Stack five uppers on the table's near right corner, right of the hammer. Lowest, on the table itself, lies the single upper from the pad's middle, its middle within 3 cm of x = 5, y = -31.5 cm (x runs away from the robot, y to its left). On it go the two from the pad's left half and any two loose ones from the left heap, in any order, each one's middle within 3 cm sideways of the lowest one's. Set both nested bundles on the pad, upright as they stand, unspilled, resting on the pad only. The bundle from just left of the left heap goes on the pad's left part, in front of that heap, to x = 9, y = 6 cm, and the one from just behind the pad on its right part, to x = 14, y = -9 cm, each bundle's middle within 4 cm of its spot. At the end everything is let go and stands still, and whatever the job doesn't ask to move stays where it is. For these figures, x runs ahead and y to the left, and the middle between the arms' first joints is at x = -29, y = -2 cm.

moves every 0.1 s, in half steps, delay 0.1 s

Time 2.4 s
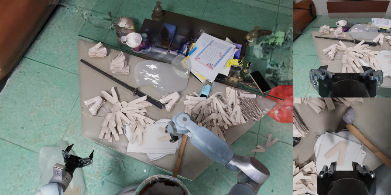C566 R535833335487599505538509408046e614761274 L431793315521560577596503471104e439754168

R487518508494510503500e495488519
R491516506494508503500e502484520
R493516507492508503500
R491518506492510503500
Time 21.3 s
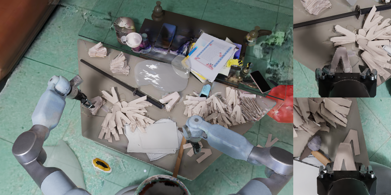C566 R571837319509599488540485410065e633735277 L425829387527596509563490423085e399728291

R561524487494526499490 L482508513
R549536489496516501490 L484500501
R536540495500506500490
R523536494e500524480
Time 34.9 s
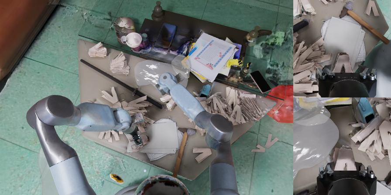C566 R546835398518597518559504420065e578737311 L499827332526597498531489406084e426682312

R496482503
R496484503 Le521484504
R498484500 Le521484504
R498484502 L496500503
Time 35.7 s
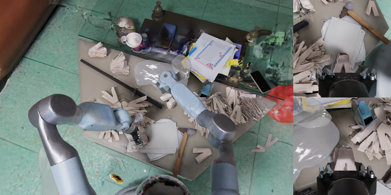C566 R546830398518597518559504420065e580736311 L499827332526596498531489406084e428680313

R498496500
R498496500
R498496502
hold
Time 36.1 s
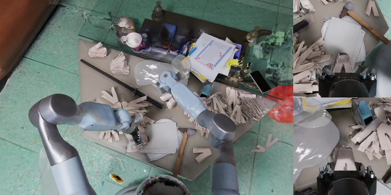C566 R546830398518597518559504420065e581736311 L499827332526596498531489406084e428680313

hold
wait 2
R493498471500494500490 L475502509504488501494
R490494445500488500490 L450506517508474501494
R485498432500484500490 L436508516508468499488
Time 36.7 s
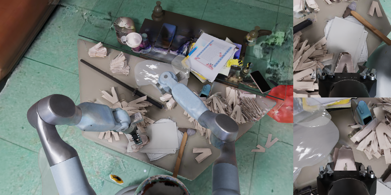C566 R545829395517597519561505421065e584736310 L496827335526597502537492407081e426680312

R479498431500484500490 L437508514508468499491
R479498429500484500490 L437508514508466499487e432522464
R483500430500484500490 L439508513508468499491e432526462
R485502430500482500490 L441508513508468499488
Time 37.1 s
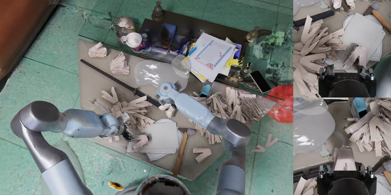C566 R543828382515597521568505427065e595737306 L482828339524596515558498419068e413682305

R485502428500484500490e540488486 L444506514510468498492
R485502428500484500490e535484492 L439508513508468499488
R483498432500482500490 L439512509508466499491
R483498432500484500490 L439512513508466499487e450532460
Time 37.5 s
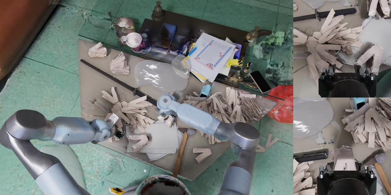C566 R540829368513597522576505435065e603736303 L470829344520594528576503435055e403686298

R485502430500486500490 L441512509508466499491e452536460
R487506427500484500490 L446512514510466498487
R487508429500482500490e522482496 L451514511508466499491
R492506457500488500490e509474506 L472510503504480497494
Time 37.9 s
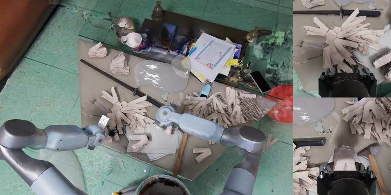C566 R537829354510597523582505443065e609735300 L457831348513592538590506456040e396692292

R496512468500492498490 L472510505504486497500e483520483
R496518468500494500490 L466512512506484499500
R495524460500494500490 L461516511504484501500
R500514476e501488506 L480510504502492500500
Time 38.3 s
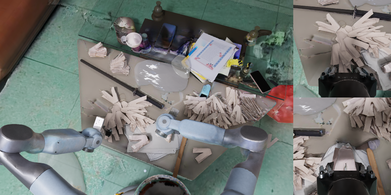C566 R536831347509597524586505449064e610733300 L451834349509590543594506468037e393695289

R499516486e496484509 L483508505502490500500
R501516496 L480510504502490500500
R501522492 L482512503502490500500
R501520494 L484510503502492500500
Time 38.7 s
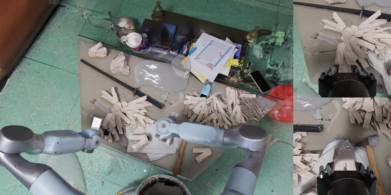C566 R535834344509597524586505449064e610732301 L447835351506589545596506474037e392697289

R501516496 L488508502502494500500
R501514496e495494505 L486506503502492502500e492514491
R501514496e495492507 L488506502502492502500e492514491
R502512498 L492508501
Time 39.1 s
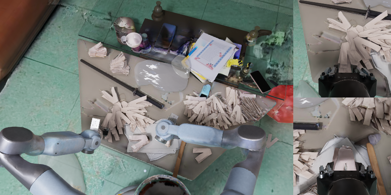C566 R535837343509597524586505449064e609733301 L444837351503589546598507479037e392699288

R502510498 L490506502502496500500
R502508498500500500529 L492502501
R502506498500500500529
R502504500500500500523
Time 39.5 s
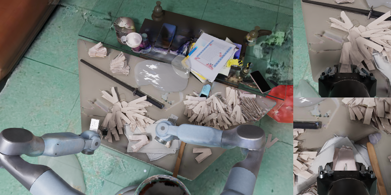C566 R535839342509597524586505449077e609732302 L443838352502588547598507482037e391701288

R502502500500500500507
hold
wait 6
R500480498 L507510517500504500500
R499458496 L514520534500508500500
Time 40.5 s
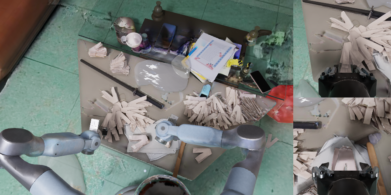C566 R535839342509597524586504449092e609732301 L443838352502588547598507481037e392701288

R496442499 L510524531500506500500
R494440499 L501524518
R494442499 L499520504
R493442497 L500516502
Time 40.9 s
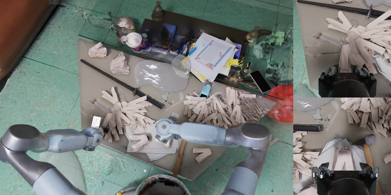C566 R536829341509597524586504449092e611728302 L444842356504588547597507478037e395703292

R496464499 L502510502500500500470
R496486501 L502504502500500500470
L502500502500500500480e495506495
L500500502500500500486e495506495
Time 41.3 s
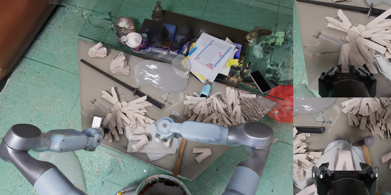C566 R535823341509597524586505450092e612725302 L445844357504588547597507478022e395704293

L500500500500500500486
L500500502500500500486
L497494496
L493488493
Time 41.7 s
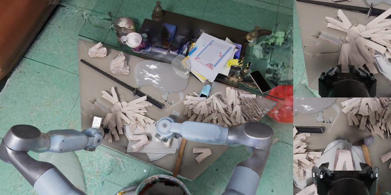C566 R535823341509597524586505449092e612725302 L445844357504588547597507478022e395705292

Re495486507 L487486484
Re494484509 L483488477
L483484473
L485480474
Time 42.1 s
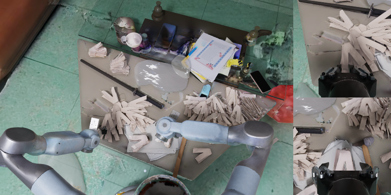C566 R535823341509597524586505449092e612723303 L442841354504588547597507478022e392703288

L493484485
L498484490
L499482492
L499482494
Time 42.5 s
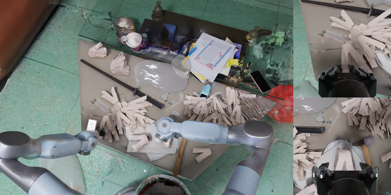C566 R535823341509597524586505449092e612723303 L440838351504588547597507478022e389701284

L501486496
L501488496e489502482
Re495490505 L499488494e486502480
Re495490505 L501488496
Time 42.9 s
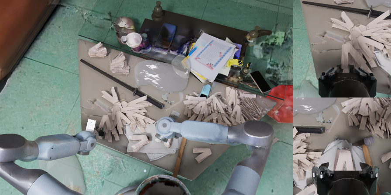C566 R535823341509597524586505449092e612723303 L440835350504588547597508478022e387700282

L501488496
L502492500
hold
hold
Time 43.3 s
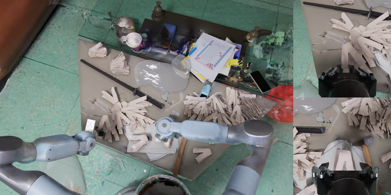C566 R535823341509597524586505449092e612721303 L440833349504588547597507478022e386699280

hold
R526494489500496498500 L530488495502508498490
R553490478500490498500 L557478490502516498490
R566488474500488498500 L571474487502520498490
R564486470500488500500 L573474489504520497490
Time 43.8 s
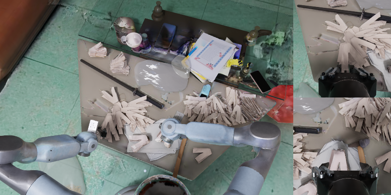C566 R542822339509597524588504453092e618719300 L446831348508588547596507472022e386699280

R562486470500488500500 L571476489504520497490e503508506
R564486470500488500500 L573478489502520498490e503512506
R562486470500488500500 L573482487502520498490
R564486472500490498500 L575484486504520497490
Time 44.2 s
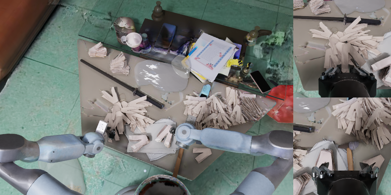C566 R555819333507597525592504461092e630714289 L461826346516587547591506459022e388699283

R564488470498490498500e554486431 L574488484502520498490
R562488472500488500500e553488423 L575488486502520498490
R562488472500488500500 L575490488502520498490e517518523
R561488468498490500500 L575494486502520498490e516522521
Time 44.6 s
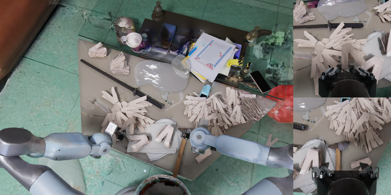C566 R568816328506597525595503468092e641710275 L475824344523586546584506446022e392700288

R564486472500490500500 L575496486502520498490
R564486472500490500500 L577496486504520497490
R564486470500490500500 L577498486504520497490
R564486472500490498500 L574500484502520498490
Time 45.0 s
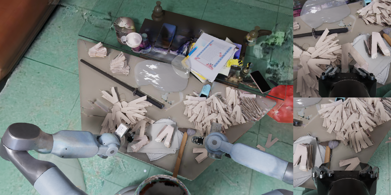C566 R582814322504597525597503476092e649706258 L491823342531584544576506435022e397703294

R564488472500490498500 L573500487502520498490e527526526
R562488474500488500500 L572500491502518500490e524530522
R564488472500490500500 L573500489502518498490
R564486472500490500500 L574498491504520497490
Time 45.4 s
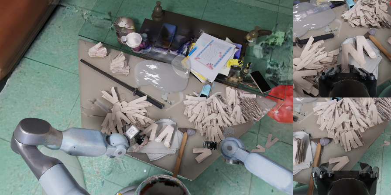C566 R595811316502597525599502484092e653703239 L506823339538584540566506425022e403707300

R564486472500490500500 L570500491502518500490
R567486476500490498500 L572500491502518498490
R569486477500492498500 L574498491504520497490e535526522
R569486477500492500500 L572500491504518499490e532530519
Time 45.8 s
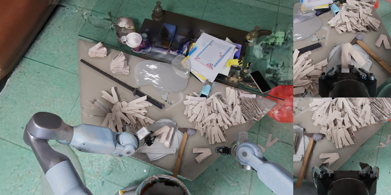C566 R608809310500597525600501493092e652700222 L520822336544582536555507417022e412709307

R542492486e493460473 L575500488502518498490
R522500488e497474494 L575498488502520498490
R507502493 L570500493502518498490
L572500493504518497490e540522517
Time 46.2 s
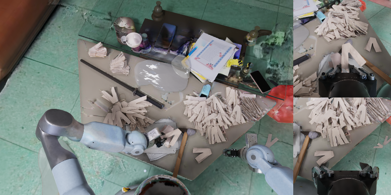C566 R614807308499597525600502496092e651696216 L535822334550581531543508410022e420713311

L570502493504518497490e541526515
L571504489502518498490
L570510491502520500490
L569516489504520499490
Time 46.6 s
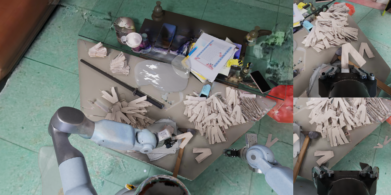C566 R614807308499597525600502496092e651696216 L550822331555580525530509405022e429717315

L565524490504520497490e548532509
L563532486502520498490e546540506
Re499488506 L559538489502516500490
Re499486508 L559540487502516500490
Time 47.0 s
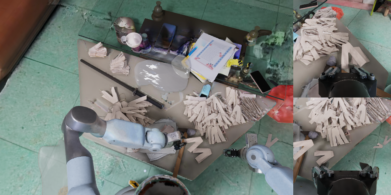C566 R614807308500597525600502496092e651695216 L564827328559579518515511402022e440722317

L554548484502518498490
L546554487502520500490e539554491
L524536496502510502490e514548487
L520532500500502498490
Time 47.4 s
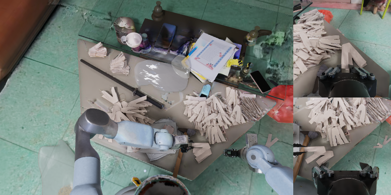C566 R614807308500597525600501496092e651694216 L574836324562578511502513401022e449728318

L524536498500504498490
L522542496
L512524498e503538485
L506522499e494542481
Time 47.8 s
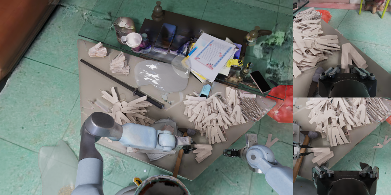C566 R614807308500597525600501496092e651694216 L579842324562577510500513401022e453734316

L506522501
Re499488506 L504524501
Re499488508 L506518501
L504516499e497530484
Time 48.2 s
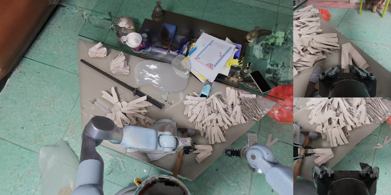C566 R614807308500597525600502496092e651693217 L580845324563577510500513401022e453740313

L504516499e493532483
L504514499
L502512502
L504512499
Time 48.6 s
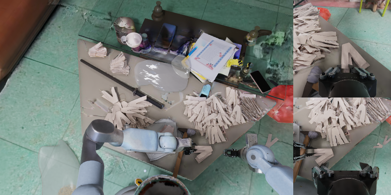C566 R614807308500597525600501496092e651693217 L581848324562578510500513401022e453744311

L502508500500502500515e498516490
L500504500500502500515e494514491
L498502502500498500512
hold
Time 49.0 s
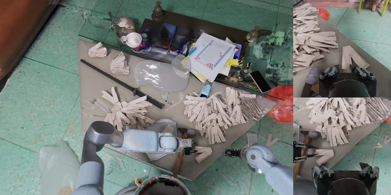C566 R614807308500597525600501496092e651692217 L581849323563577510499513401033e453746310

hold
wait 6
L496472499
L490442500
L486426503
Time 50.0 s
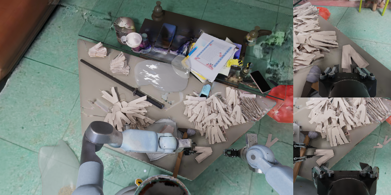C566 R614807308500597525600502496092e651692217 L580847323562578510500513401035e451745310

L480426504
L467438508498492498500e445482498
L458442514495484497500e437490489
L452454513493480495500
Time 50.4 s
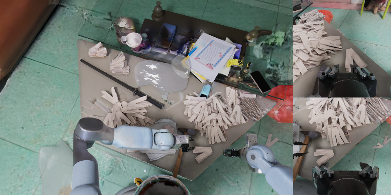C566 R614807308500597525600502496092e651692217 L574834325562578512504512401035e442740311

L450460513493482495500
L444468514493482495500
L440472515493482497500
L437480514493482497500e445472488
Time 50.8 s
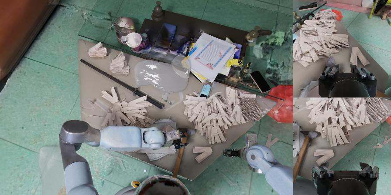C566 R614807308500597525600502496092e651692217 L562827329562577517518507402035e429738308

L438482516493480495500e447470487
L432488517493480497507
L434492516493478497507
L436492516493478497509
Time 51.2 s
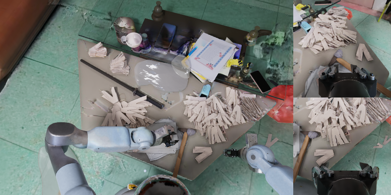C566 R614807308500597525600502496092e651692217 L548824333560576523533502406038e417734303

L435496512493480497506
L433496514493480497508
L433498514493480495505
L436498516493480495507
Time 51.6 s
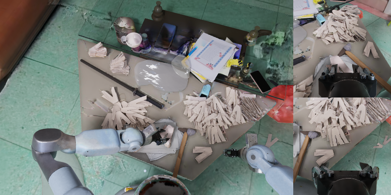C566 R614807308500597525600502496092e651692217 L534823336558576528547497412047e407733296

L433502514491480498505
L434500516493480497507
L432498517493478497505
L433500514493478497507
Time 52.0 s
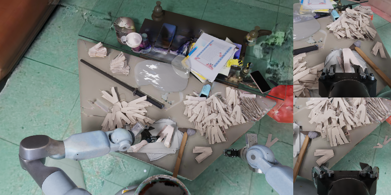C566 R614807308500597525600502496092e651692217 L520823340555577533559492420055e398730289

L436500516493480497505
L434500516493480497508
L432498519493480497505
L432500517493480497507
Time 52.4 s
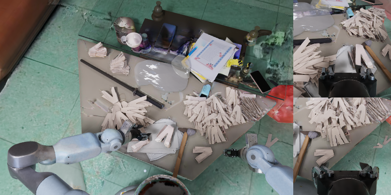C566 R614807308500597525600502496092e651692217 L506823343551577537570487430062e391727281

L434502516495480497505
L433506514493480497508
L433508514493480497505e478498457
L430508519493478497507e480500459
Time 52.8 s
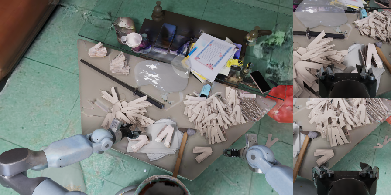C566 R614807308500597525600502496092e651692217 L492824347547578541579483441070e386724274

L430514515493478495505
L432516517493478497505
L430520517493478497500
L432518519493478497500
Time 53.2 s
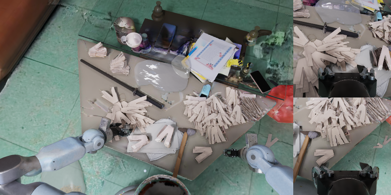C566 R614807308500597525600502496092e651692217 L479826350543579544587478455076e382723267

L428524515494478499500
L432524517494480499500
L432528515493480497500e494506479
L438526516493480497500e496510480
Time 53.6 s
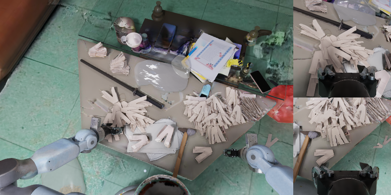C566 R614807308500597525600502496092e651692217 L465830352538580546592474469077e381722263

L445528510493482497500
L457522510496486499500
L475512507498492500500
L481510506500494500500
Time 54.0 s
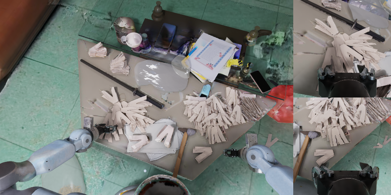C566 R614807308500597525600502496092e651692217 L456835354534581547594472480077e380723261

L479510506498492498500
L476512504498492498500
L481508506
L484508503498496500500
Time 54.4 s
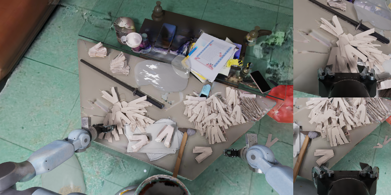C566 R614807308500597525600502496092e651692217 L452837355533582548595471484077e380723260

L486508503
L489506504498496500500
L489506504498494498500
L489506504
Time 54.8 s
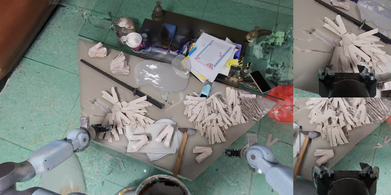C566 R614807308500597525600502496092e651692217 L450838355531582547595471487077e380723260

L492504501
hold
hold
hold
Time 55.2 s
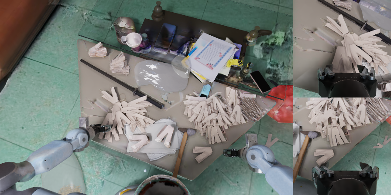C566 R614807308500597525600502496092e651692217 L449838356531582547595471488077e380724261

hold
L502516524502504510500
L502530546504508520500
L508532545503506514500
L502530532501502508500
L495528515
